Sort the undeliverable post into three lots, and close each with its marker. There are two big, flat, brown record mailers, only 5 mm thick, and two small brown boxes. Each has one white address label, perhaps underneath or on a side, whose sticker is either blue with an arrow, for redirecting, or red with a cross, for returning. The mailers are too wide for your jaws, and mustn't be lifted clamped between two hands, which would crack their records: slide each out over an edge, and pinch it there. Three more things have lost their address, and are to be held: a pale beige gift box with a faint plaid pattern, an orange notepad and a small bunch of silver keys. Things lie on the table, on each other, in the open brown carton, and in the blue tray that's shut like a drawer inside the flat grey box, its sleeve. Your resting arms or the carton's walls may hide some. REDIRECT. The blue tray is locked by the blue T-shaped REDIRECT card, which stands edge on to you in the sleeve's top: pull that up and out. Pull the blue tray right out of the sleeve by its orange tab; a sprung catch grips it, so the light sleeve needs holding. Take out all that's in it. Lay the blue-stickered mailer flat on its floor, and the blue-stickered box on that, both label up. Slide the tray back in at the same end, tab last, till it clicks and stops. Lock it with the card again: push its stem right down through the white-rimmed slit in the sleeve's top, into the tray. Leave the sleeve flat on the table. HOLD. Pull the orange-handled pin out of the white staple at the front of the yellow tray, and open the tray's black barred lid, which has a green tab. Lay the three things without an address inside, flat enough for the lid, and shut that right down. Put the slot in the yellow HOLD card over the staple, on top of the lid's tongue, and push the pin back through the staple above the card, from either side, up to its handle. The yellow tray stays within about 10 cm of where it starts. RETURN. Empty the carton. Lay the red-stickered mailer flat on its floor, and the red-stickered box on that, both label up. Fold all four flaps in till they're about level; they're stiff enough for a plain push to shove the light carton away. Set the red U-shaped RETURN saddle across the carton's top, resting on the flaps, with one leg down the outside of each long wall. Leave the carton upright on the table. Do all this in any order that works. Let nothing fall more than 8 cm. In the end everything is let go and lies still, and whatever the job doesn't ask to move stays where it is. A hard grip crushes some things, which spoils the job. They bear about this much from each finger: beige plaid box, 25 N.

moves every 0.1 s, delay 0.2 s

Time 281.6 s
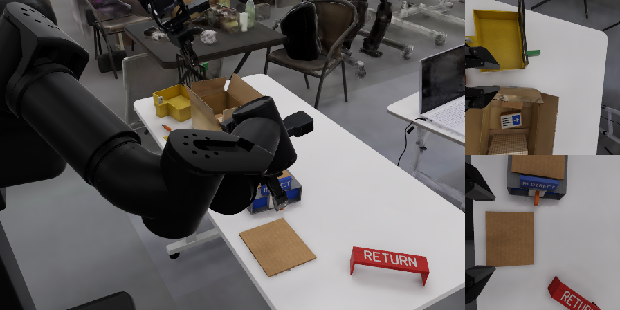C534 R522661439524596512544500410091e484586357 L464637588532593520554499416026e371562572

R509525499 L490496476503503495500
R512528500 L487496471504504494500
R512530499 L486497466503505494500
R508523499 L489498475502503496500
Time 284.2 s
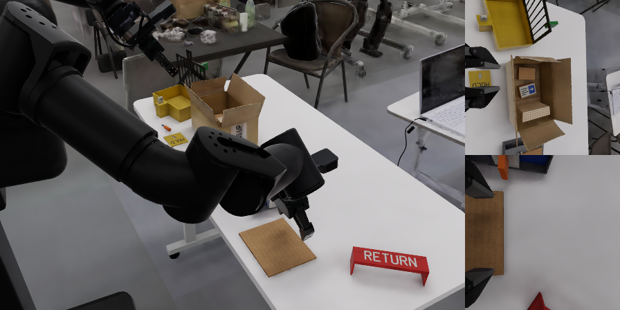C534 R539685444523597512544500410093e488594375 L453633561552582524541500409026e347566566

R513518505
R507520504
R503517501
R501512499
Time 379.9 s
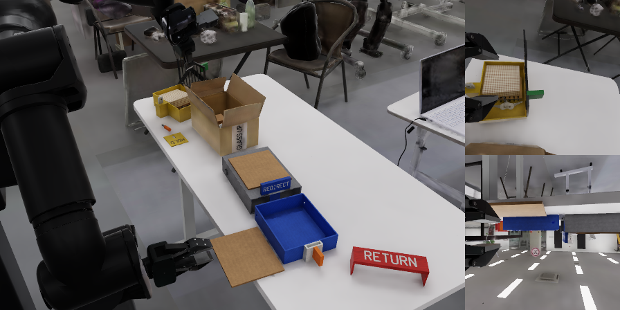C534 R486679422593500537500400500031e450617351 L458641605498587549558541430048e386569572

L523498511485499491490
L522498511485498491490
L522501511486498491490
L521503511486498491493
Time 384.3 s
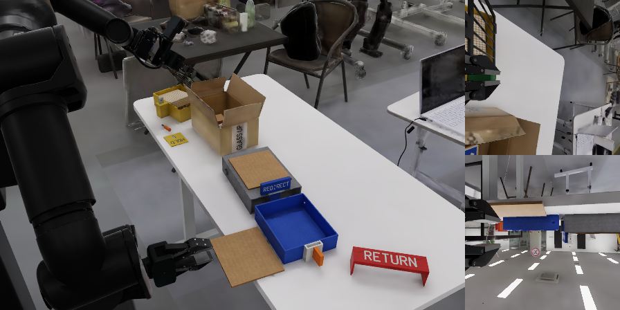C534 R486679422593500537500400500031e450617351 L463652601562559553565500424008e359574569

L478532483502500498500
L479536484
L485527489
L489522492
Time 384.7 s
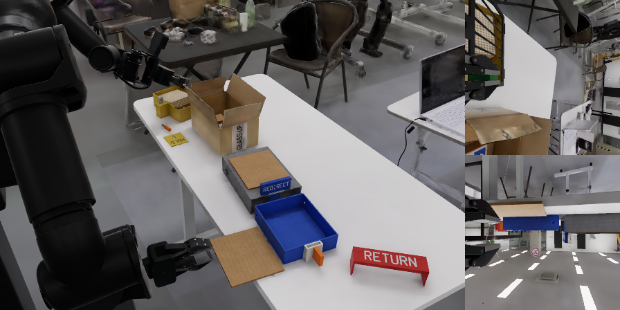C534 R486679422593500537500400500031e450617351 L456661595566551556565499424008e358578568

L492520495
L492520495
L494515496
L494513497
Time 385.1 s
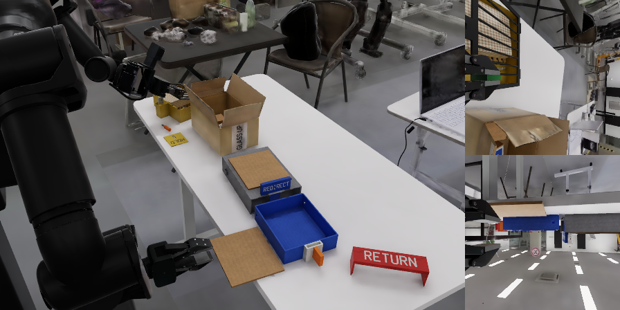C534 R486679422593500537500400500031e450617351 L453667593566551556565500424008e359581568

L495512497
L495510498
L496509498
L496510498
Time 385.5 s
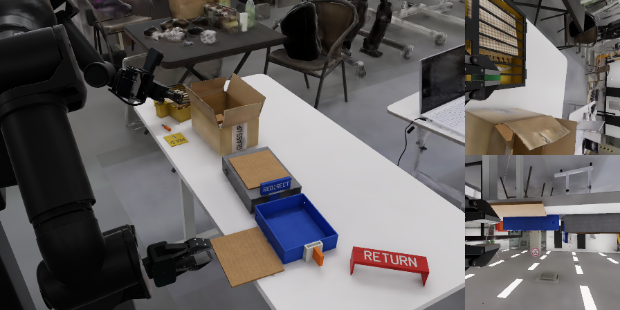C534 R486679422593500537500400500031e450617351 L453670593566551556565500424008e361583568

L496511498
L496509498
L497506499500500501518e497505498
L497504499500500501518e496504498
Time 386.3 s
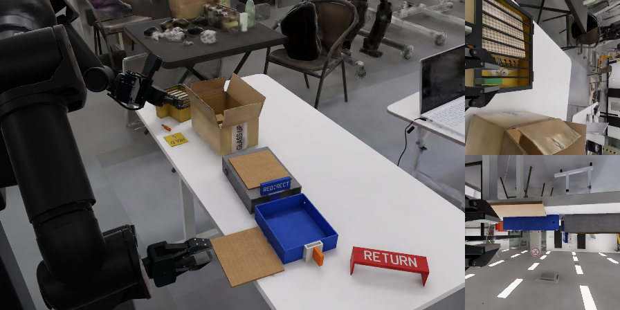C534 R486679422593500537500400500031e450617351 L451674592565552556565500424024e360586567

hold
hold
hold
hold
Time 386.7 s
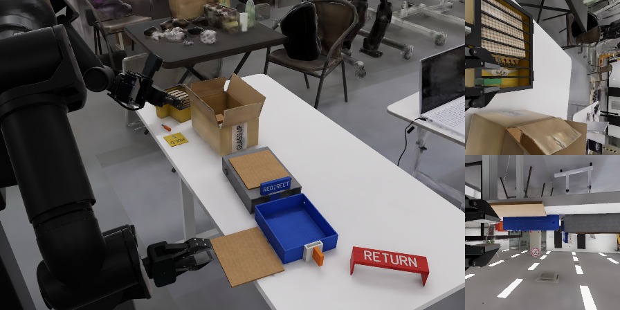C534 R486679422593500537500400500031e450617351 L451674592565552555565500424025e360586567

hold
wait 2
L491487493
L484473485
L487480486501506504500
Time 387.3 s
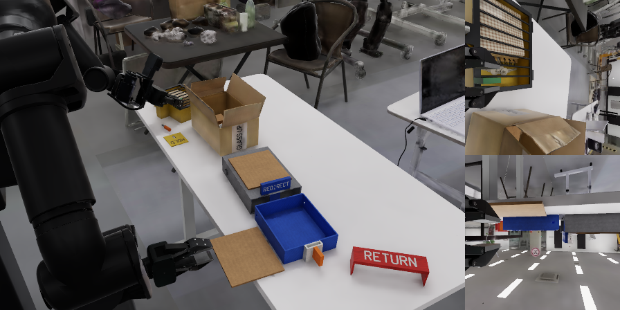C534 R486679422593500537500400500031e450617351 L451672591565552555564500424025e359583567

L494494489501512509500
L498499493502514511508
L501498495503515510508
L503500495503515510509
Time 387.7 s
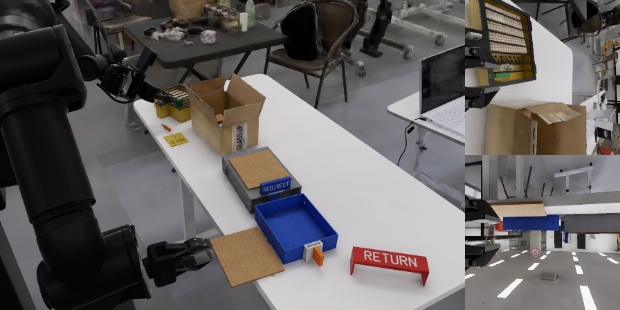C534 R486679422593500537500400500031e450617351 L447669585566559546552508415027e354576568

L503500495502514510505
L503500494502514510509
L503500494503515510507
L503501494503515510514
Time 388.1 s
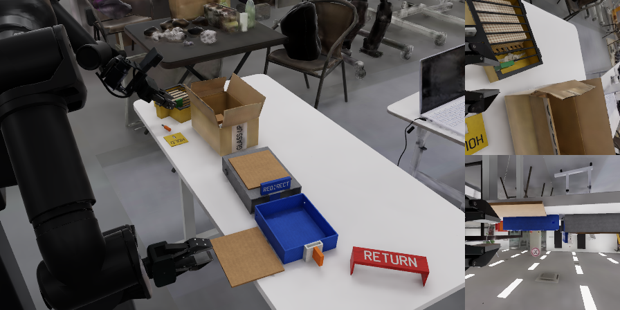C534 R486679422593500537500400500031e450617351 L447670582565567535533516407036e352572568

L503500494502515510511
L503500494502515510516
L504500495503515510511
L504501493502515510516
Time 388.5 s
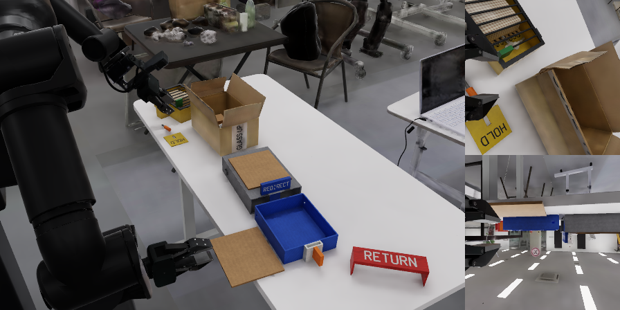C534 R486679422593500537500400500031e450617351 L447672578559578521505522403052e353571568

L505501491502515510511
L505501492502515509512
L506501492502515509507
L505502492502515510510
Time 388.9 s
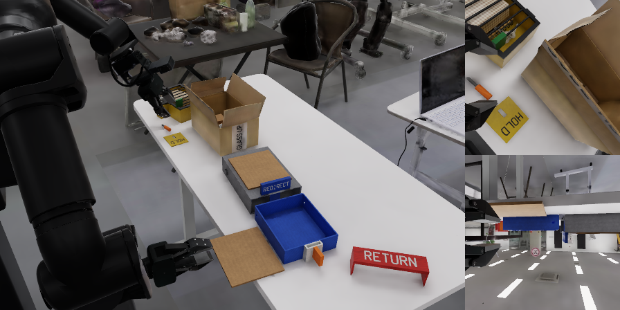C534 R486679422593500537500400500031e450617351 L446674574549586511479524405068e356571569

L505501491502515510507
L505502491502515510510
L505503490502515510507
L504503489502515510507
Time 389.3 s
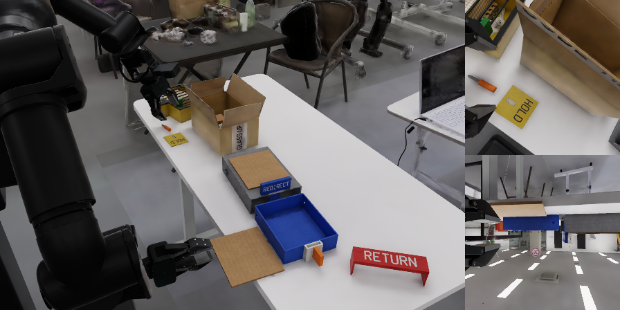C534 R486679422593500537500400500031e450617351 L447676571536593503455521413079e361574570

L503504489502515510500
L503503490502515510500
L502503491502515511500
L502503493502514510500e515512499
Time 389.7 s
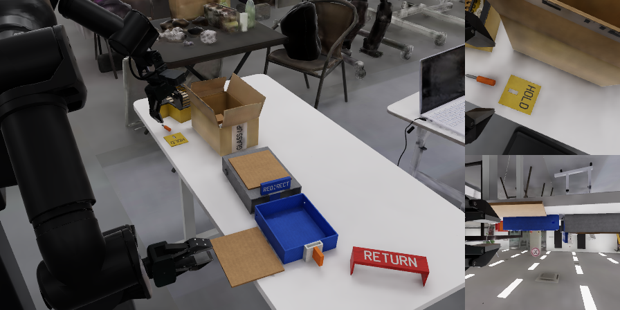C534 R486679422593500537500400500031e450617351 L447677567521598500434514426085e367577570

L503503493501513509500e514511498
L501504494500509507500
L501504494501509507500
L501503495502511507500
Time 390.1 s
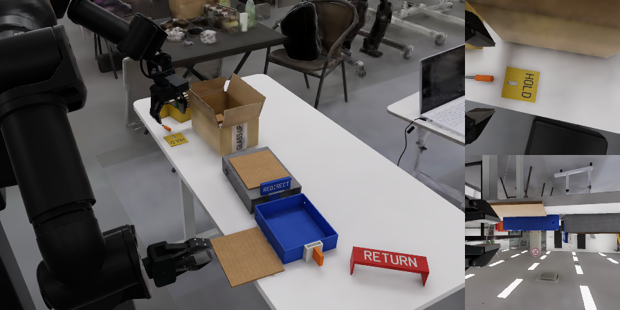C534 R486679422593500537500400500031e450617351 L447678564508600499420506440085e373581570

L502503494501510506500
L501501497500505503500
hold
hold
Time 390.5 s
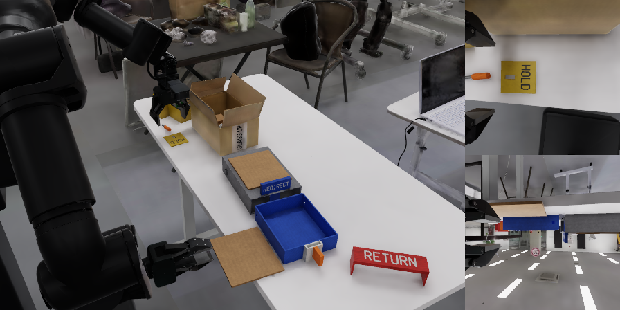C534 R486679422593500537500400500031e450617351 L447679563500600500414500449085e376582570

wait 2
L500511501
L500520502
L498522499
L497518498
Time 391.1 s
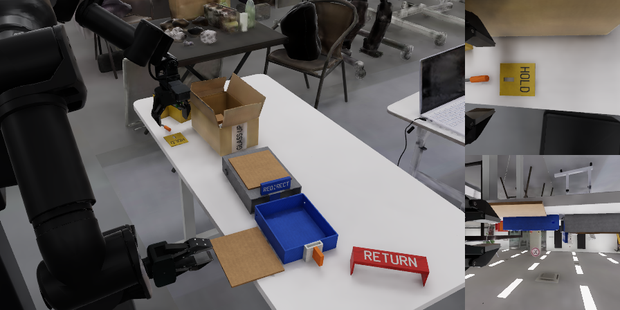C534 R486679422593500537500400500031e450617351 L448682564501600500413501450085e378583569

L498515498
L498513499
L499511498
L499509498
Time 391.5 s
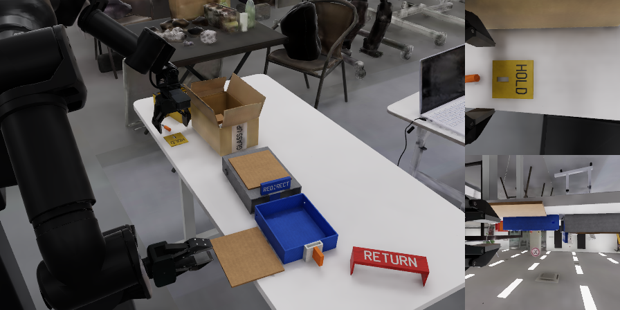C534 R486679422593500537500400500031e450617351 L448688564500600500413501450085e379586569

L499507498
L498508499
L499509498
L499507498
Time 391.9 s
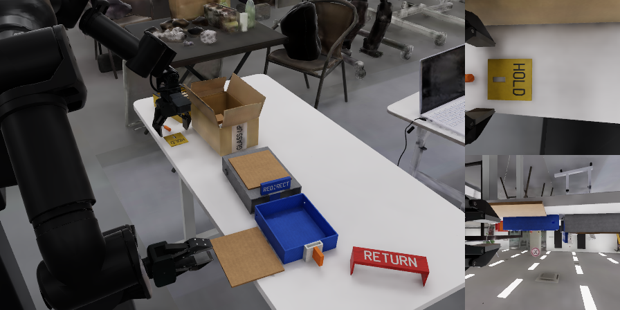C534 R486679422593500537500400500031e450617351 L448691564500600500413501450085e380587568

L499504498
L499502498
L499502498500500501460
L499501498500500501460
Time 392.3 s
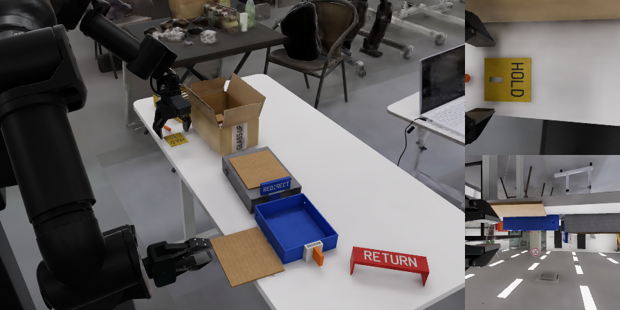C534 R486679422593500537500400500031e450617351 L448692564500600500413500450085e381588568

L499501499500500500468
L498501499500500500483
L499501499500500500483
L499501499500500500483
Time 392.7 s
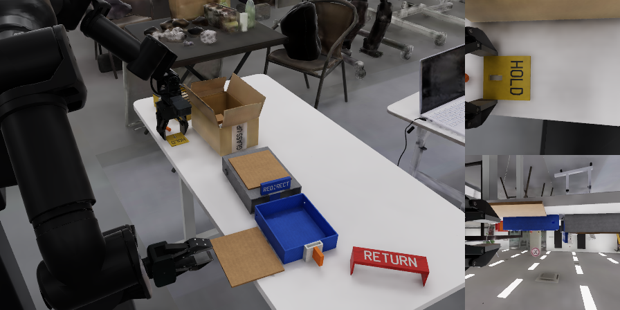C534 R486679422593500537500400500031e450617351 L448692563500600501413500450062e381587568

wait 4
L499489499
L499476499
L496459500500494500490
L492448499501488500490
L489444497501486500490
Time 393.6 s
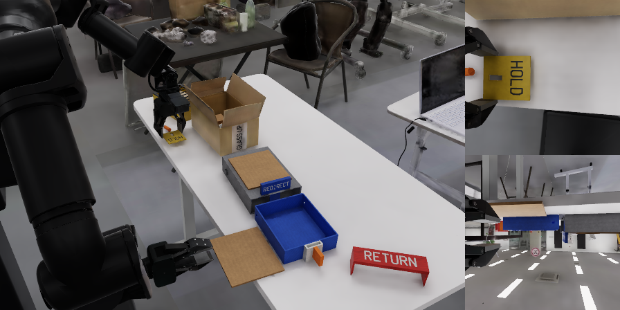C534 R486679422593500537500400500031e450617351 L445685562498600500415498447062e378584569

L487445496501485500490
L489459500501483501490
L491473503501483501490
L493484505502482501490
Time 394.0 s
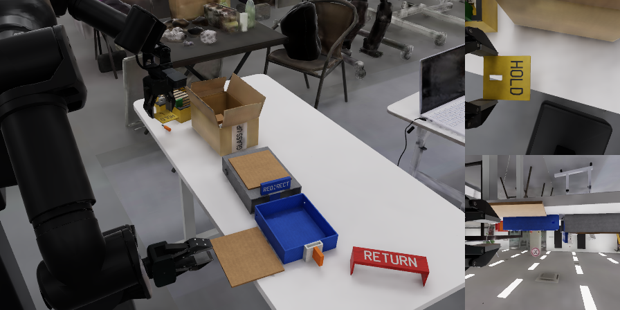C534 R486679422593500537500400500031e450617351 L438666560494600499430496429062e372578571

L493489507502481501490
L494494507501482501490
L494496508501481501490
L494498509501481502490
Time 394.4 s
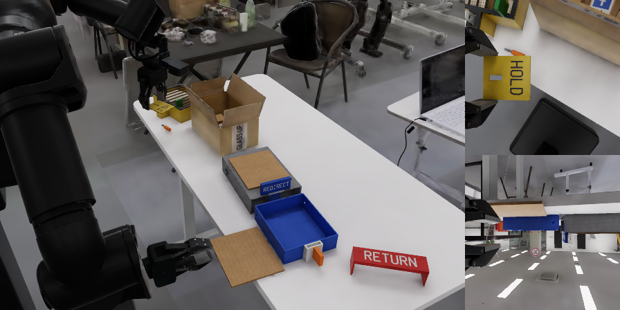C534 R486679422593500537500400500031e450617351 L434662562492600499451495413062e372577571

L495498510500481502490
L498496517502480501490
L498496519502480501490
L498498519501480502490
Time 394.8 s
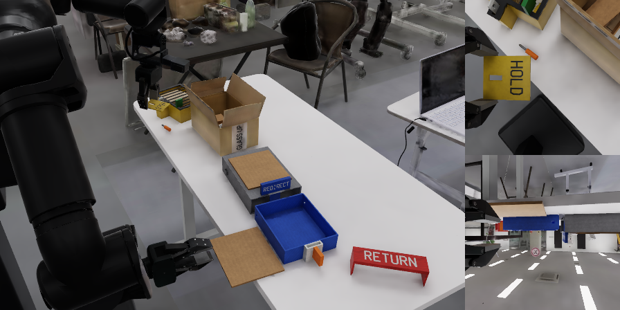C534 R486679422593500537500400500031e450617351 L430662565489599497477494403062e374577571

L499498519501480502490
L500498520502480502490
L500499521501480502490
L501500522501480502490e507493501
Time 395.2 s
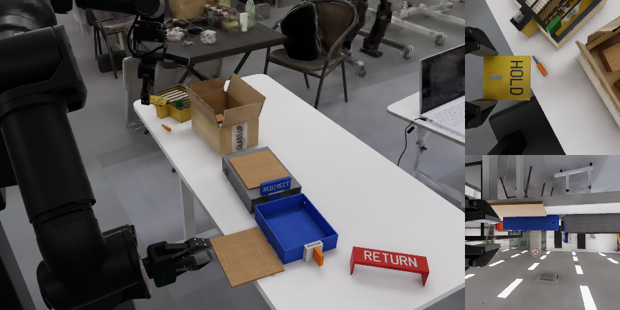C534 R486679422593500537500400500031e450617351 L428661571486599494505495400062e375576571

L502500522501480502490e508492502
L502501524502481503490
L503502523502481503490
L505507525501482502490
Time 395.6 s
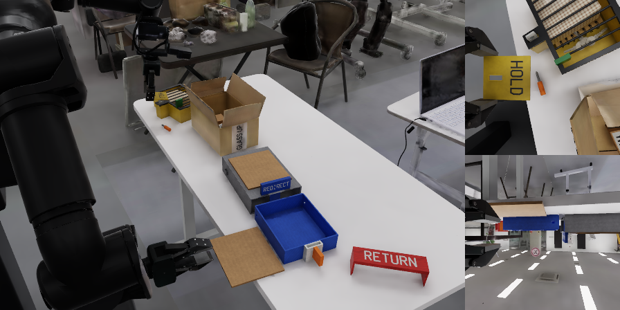C534 R486679422593500537500400500031e450617351 L428662579485598491533496406062e378575571

L506509527501484502490
L506508522501488501490
L506506517501491501490
L505506515501492501490
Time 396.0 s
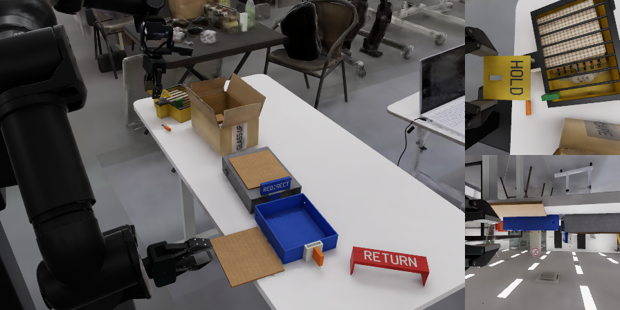C534 R486679422593500537500400500031e450617351 L430665588484598487553498415062e383577571

L505505512501494500490
L504504510501496500490e512495499
L504503508501496500490e513494499
L503501510501497501490
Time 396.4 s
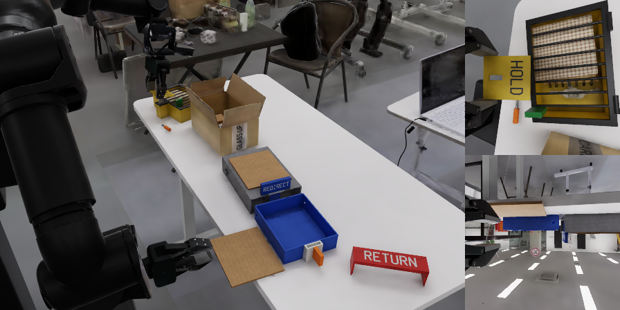C534 R486679422593500537500400500031e450617351 L431668592485598486561498421062e388578570

L504501509500497501490
L504502507501497500490
L504502506501497500490
L502501504
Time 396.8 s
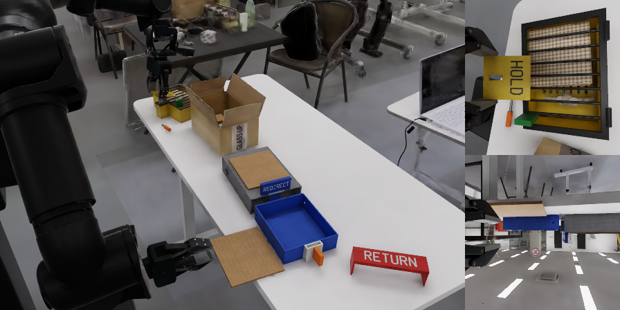C534 R486679422593500537500400500031e450617351 L432670595484598486564500424062e393577569

L501500502
L501499501
L501498501
L501498501
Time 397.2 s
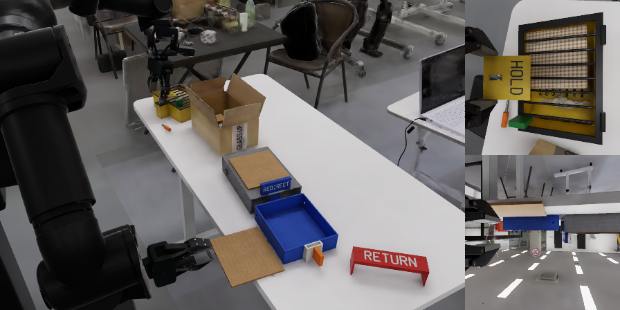C534 R486679422593500537500400500031e450617351 L432670596484598486566500425062e394578569

hold
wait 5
L501503500501500499490
L501506500
L499508500
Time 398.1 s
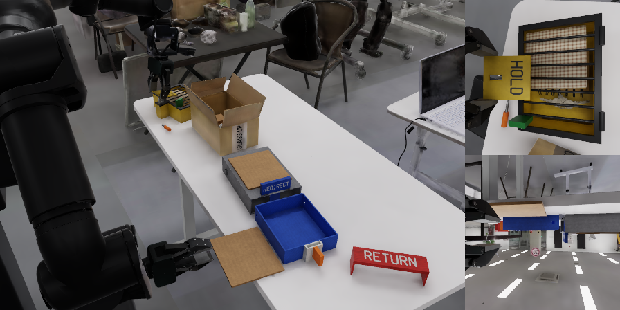C534 R486679422593500537500400500031e450617351 L433670596484598487566500425062e394578569

L499509500
L498507497
L494504494
L494503496501499499490e485495504
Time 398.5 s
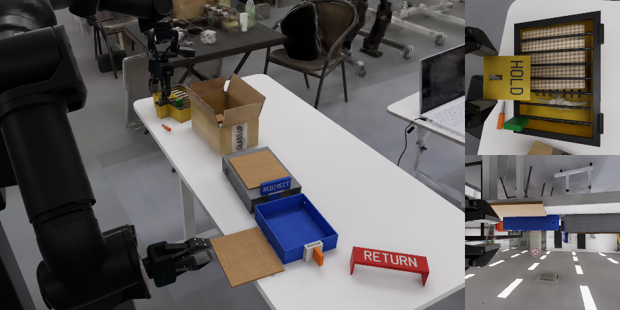C534 R486679422593500537500400500031e450617351 L433673596485598487566500425062e393578569

L496503498501499498490e487494504
L497505499502501498490
L498507499503501497490
L499508499505500495490
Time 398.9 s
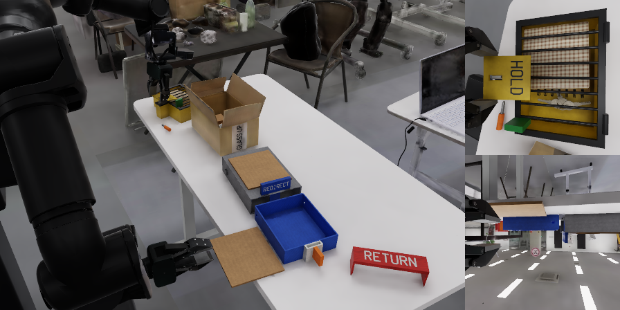C534 R486679422593500537500400500031e450617351 L432674595488599489566500425062e388577570

L499508499506500493490
L498507499506500492490
L498506499506500492490
L498504498503500495490
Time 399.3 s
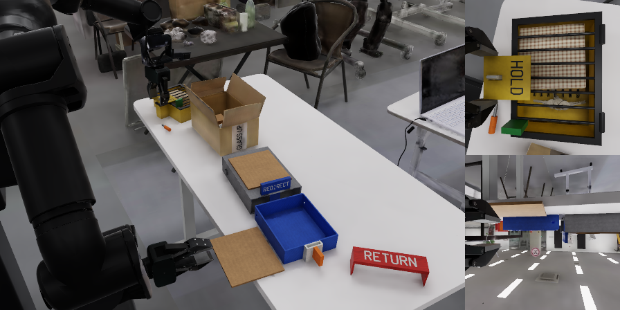C534 R486679422593500537500400500031e450617351 L432677595497600498566501425062e380576571

L498502498
hold
hold
hold
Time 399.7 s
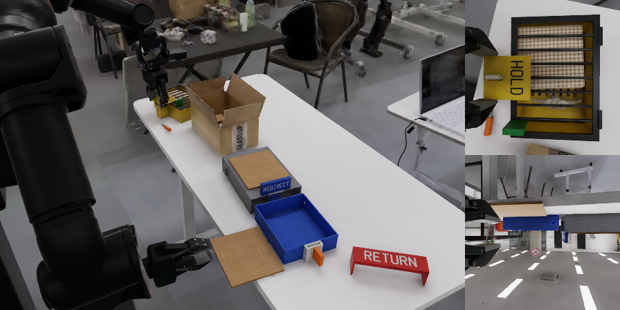C534 R486679422593500537500400500031e450617351 L432678595501600501566500425062e374576571

L499500499500500500524
L499500499500500500524
L499500500500500500520
L500500500500500500506
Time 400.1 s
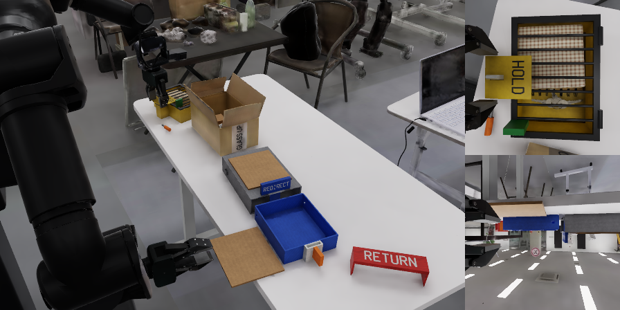C534 R486679422593500537500400500031e450617351 L432678595501600501566500425078e374576571

hold
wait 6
L500485500
L499471500
L503467500500504499500
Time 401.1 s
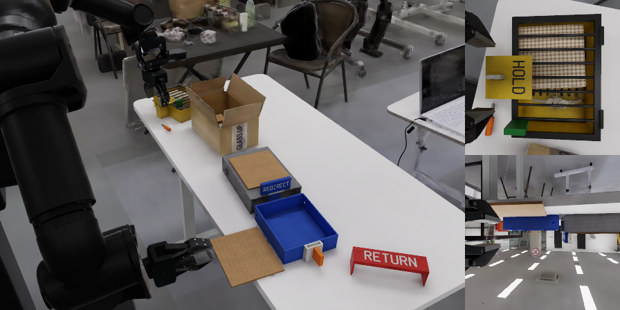C534 R486679422593500537500400500031e450617351 L431676594500600501566501425084e373575571

L505471497500508498500
L507483494500514498492
L507492492500519498492
L507497490500520498488
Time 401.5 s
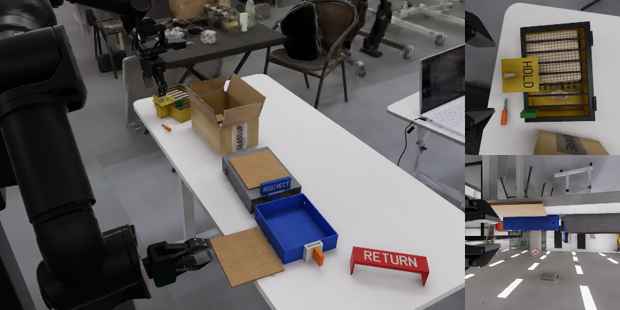C534 R486679422593500537500400500031e450617351 L432666594501600501557500418083e371572572

L507498489500520498492
L506498490500520498489
L506498491500520498492
L506498491500520498489
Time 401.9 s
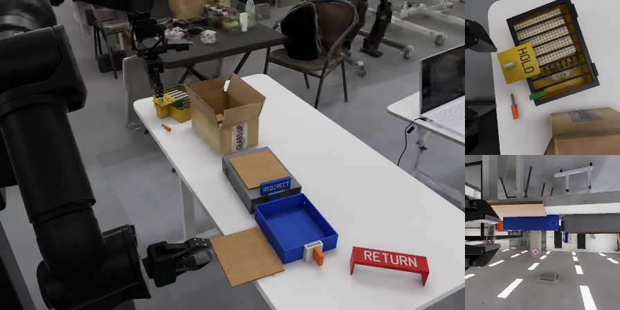C534 R486679422593500537500400500031e450617351 L433666590503600500534499406071e371571572

L505499490499520498492
L504499489499520499489
L504499489500520499492
L504499489500520498490
